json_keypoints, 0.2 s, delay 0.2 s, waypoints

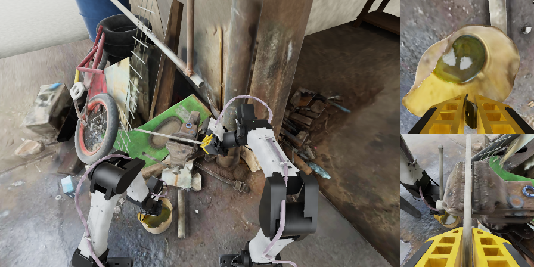R 361 -100 609, 19 82 -54, 97 -24 -2, 8. L 258 127 221, 13 -8 -99, -16 -99 6, 8. Camera -71 -66 1204, 63 -3 -77, -2 -100 1
{"right": {"points": [337.7, -198.7, 672.7, 347.3, -96.7, 608.8, 374.5, -103.4, 608.3]}, "left": {"points": [242.9, 137.0, 340.0, 256.0, 113.1, 222.3, 260.5, 140.9, 220.5]}}

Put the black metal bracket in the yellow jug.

{"right": {"points": [336.9, -198.4, 672.4, 351.3, -97.7, 608.0, 370.7, -102.6, 607.8]}, "left": {"points": [242.3, 143.6, 286.2, 256.4, 124.2, 168.2, 259.5, 143.9, 167.0]}}
